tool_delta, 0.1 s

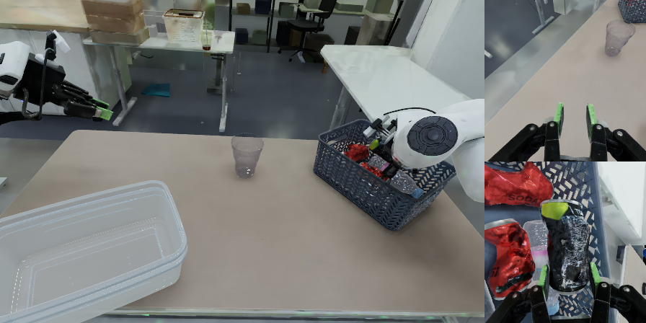R 482 453 611, 42 63 65, 61 -73 32, 54. L -310 333 584, 68 60 43, 54 0 -84, 34. Camera 552, 4 62 78, 100 -6 0

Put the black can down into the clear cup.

R513520457497500486460 L500500500500500500499
